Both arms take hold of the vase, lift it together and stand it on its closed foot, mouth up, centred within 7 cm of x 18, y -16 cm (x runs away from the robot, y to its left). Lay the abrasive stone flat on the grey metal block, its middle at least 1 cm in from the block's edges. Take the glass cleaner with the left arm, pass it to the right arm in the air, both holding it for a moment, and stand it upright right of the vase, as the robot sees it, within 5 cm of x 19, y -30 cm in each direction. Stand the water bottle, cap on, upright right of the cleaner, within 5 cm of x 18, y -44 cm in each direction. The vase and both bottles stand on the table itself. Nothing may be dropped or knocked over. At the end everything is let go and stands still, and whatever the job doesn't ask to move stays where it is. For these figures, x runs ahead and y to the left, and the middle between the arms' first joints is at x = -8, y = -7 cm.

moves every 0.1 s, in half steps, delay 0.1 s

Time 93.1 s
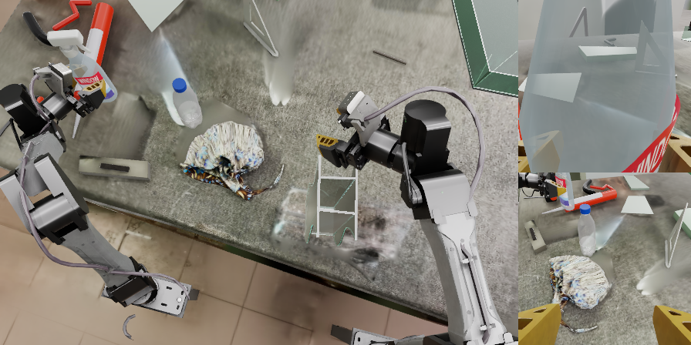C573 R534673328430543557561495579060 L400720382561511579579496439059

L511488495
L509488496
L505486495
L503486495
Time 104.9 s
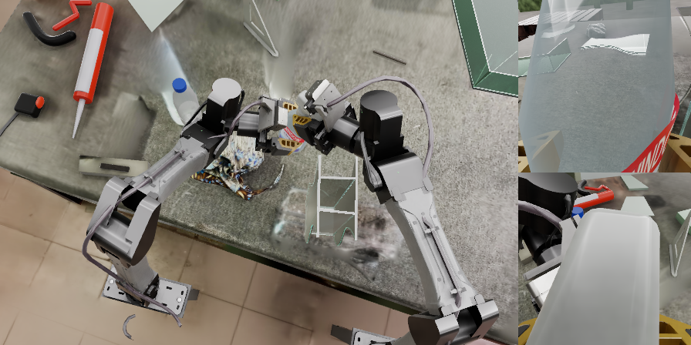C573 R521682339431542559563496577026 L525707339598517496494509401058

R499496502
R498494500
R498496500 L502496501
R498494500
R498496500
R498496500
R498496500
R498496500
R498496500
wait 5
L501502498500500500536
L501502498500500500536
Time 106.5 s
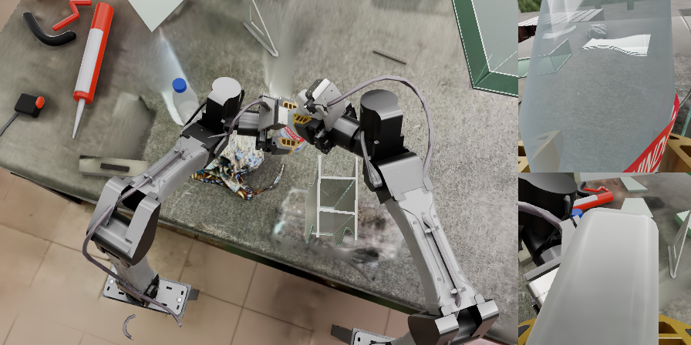C573 R521681340431541559563495577025 L525707340599517496495509401065

L500502498500500500528
R503494495 L498506499
R507484494 L495510497
R507484494 L495508497
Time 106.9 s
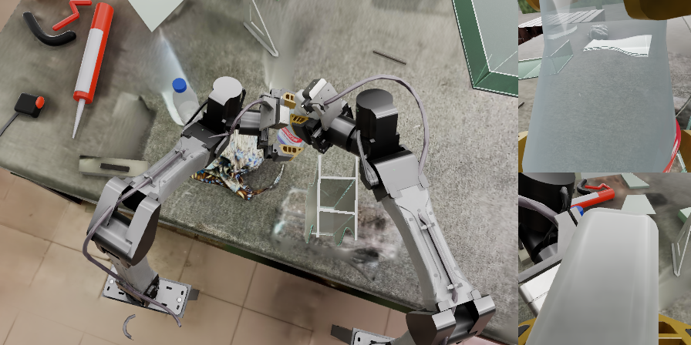C573 R520684340431543558563497577025 L526706340599516497495510401093

R507484494 L495510497
R507484494 L477506497
R507484494 L456504498
R518482498504504501490 L430500498
R529480499504508501490 L406494496
R531478501504508501490 L407490487
R558482503502516501490 L413498480502496500500
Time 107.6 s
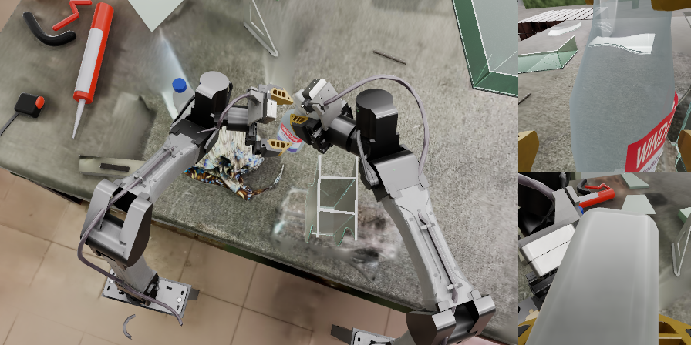C573 R520684340431543558563497577025 L518704343598517499498508400093

R586484506502524501490 L418512476500488500500
R604486506502528501490 L415520479496480501500
R608490503502530500490 L416526485494474501500
R604496498502528500490 L417534489491470504500
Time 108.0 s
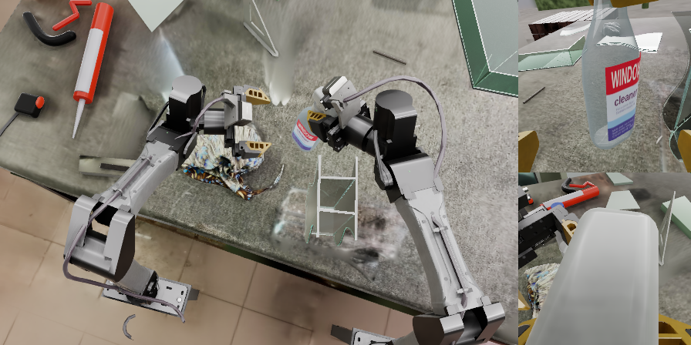C573 R531684342437543564571498571025 L506703341598516507505510401093

R601502494500526500490 L420542492489468505500
R581502493502520500490 L437540494491474504500
R579504487502522500490 L437540496490474502500
R582506481502522500490 L433544495488472503500
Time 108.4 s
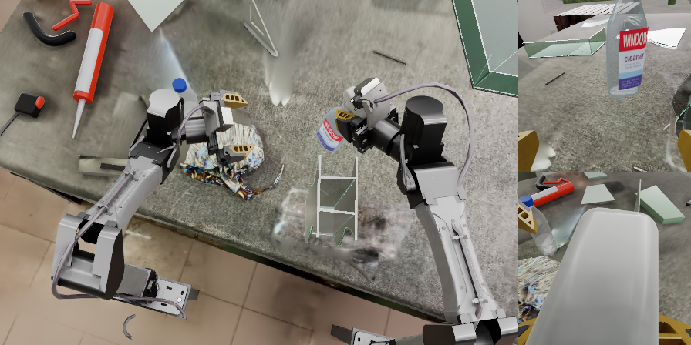C573 R546686342445544571579499561025 L495706342596518522520509403093

R592510474500526500490 L422548494488468503500
R580502481502522500490 L438540492490474502500
R573508470502524500490 L438540492490474502500
R571514461502524500490 L434544491490472500500
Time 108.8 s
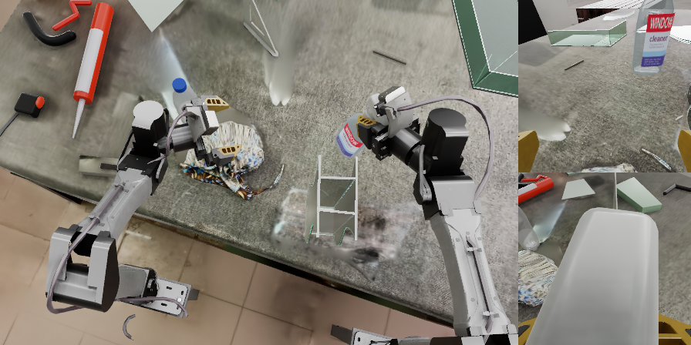C573 R557688340452544576585499553025 L487709342592519533533507406093

R580522448500528500490 L423548489488468501500
R569512461502524500490 L438542490488474501500
R558516451502526500490 L440542488490474500500
R547522439500526500490 L435546487492472500500
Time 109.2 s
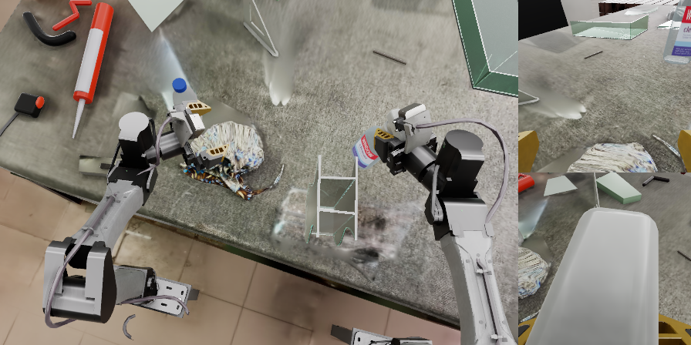C573 R566691333461544581590500544025 L478712343587520546545506411093

R550530424498528499490 L424552483490468500500
R544520444500524498490 L441548485488474501500
R539518441500524498490 L441546485490474500500
R534526434500524500490 L439548486490472500500
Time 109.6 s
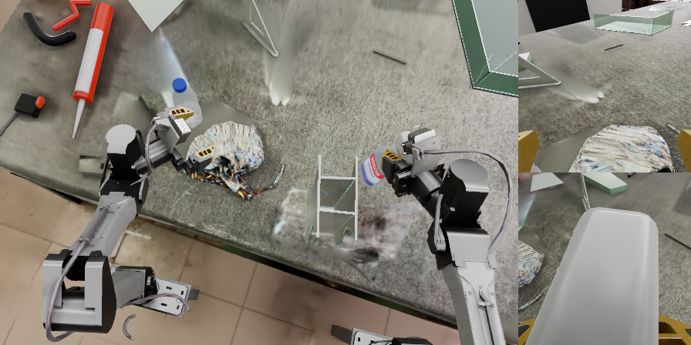C573 R571694322470545584594500534025 L468715343579520558558505419093

R532534418498526500490 L429554486490468500500
R528526438498522500490 L443548487490474500500
R527524440500524498490 L444548491489472498500
R525534432498524499490 L443546495489470498500
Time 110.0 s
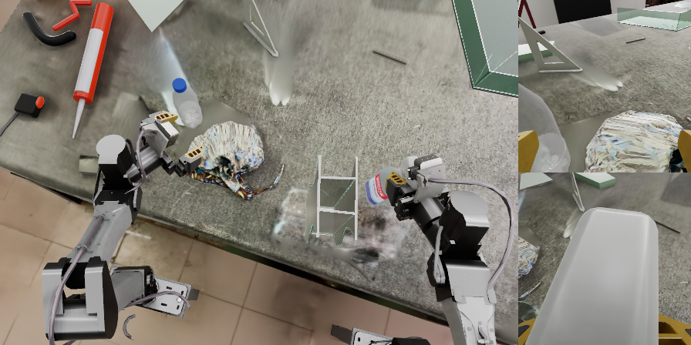C573 R574697311477544587597500526025 L460718343570521568569504427093

R526544420496526499490 L436550497487468499500
R520536438496522499490 L447546494489474498500
R520536444496522499490 L450546504490472500500
R521542448495524497490 L453548511487470499500
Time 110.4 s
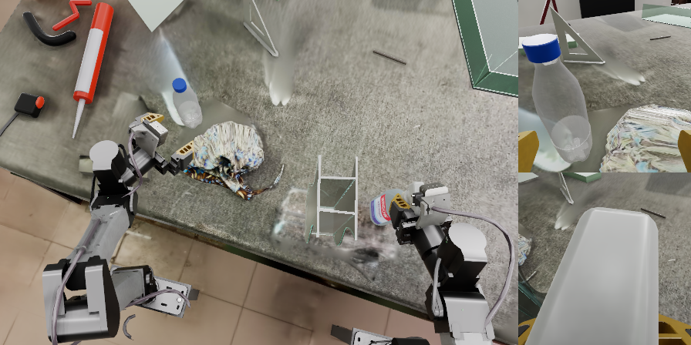C573 R576700300484544588598500518025 L453720346562521576577503436093

R522550445493524497490 L452552515484470500500
R522542456495522497490 L454556513482472500500
R521542475497520497490 L464548515485474499500
R518546488495518497490 L475540516487476499500
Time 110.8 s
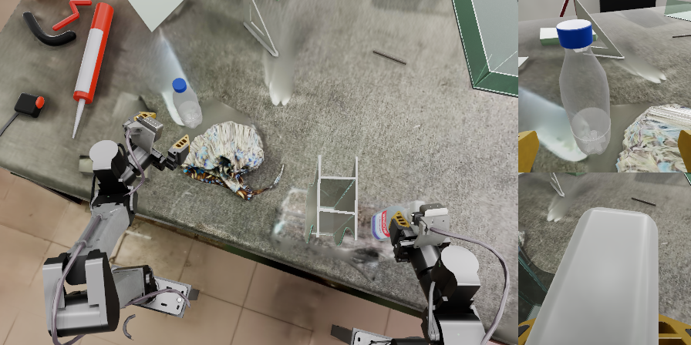C573 R577705292492545589600500509025 L448724350551525583585502447093

R515546494496516499490 L483536514489480498500
R516538496496514499490 L490528511489484498500
R514532497498512499490 L493522506492490500500
R512530497500510498490 L494516501494494499500
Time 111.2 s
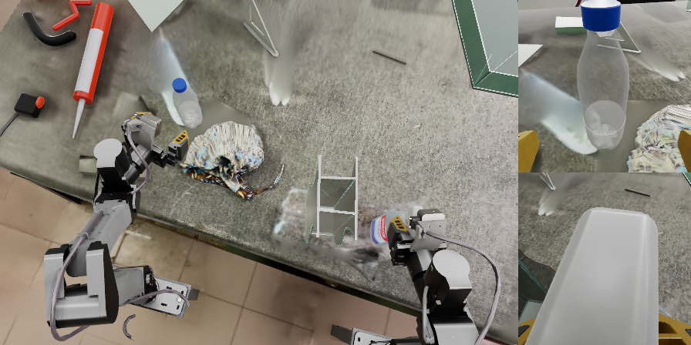C573 R577709291495547588600500505025 L446726352544527586589500454093

R510532498500508498490 L493520497494496499500
R510534498497506497490 L496522493494498499500
R510528498497506497490 L498522492
R510522498499506496490 L498520492
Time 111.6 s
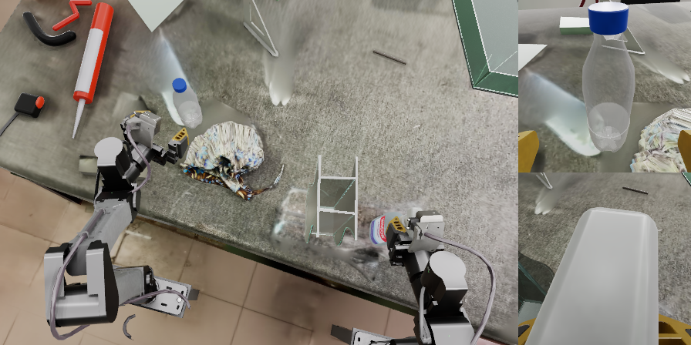C573 R578712291496547588600500504025 L446726353543527586590500456093

R510518498499506496490 L498520492
R508516498 L498520492
R508516498 L498520492
R508516498 L498520492
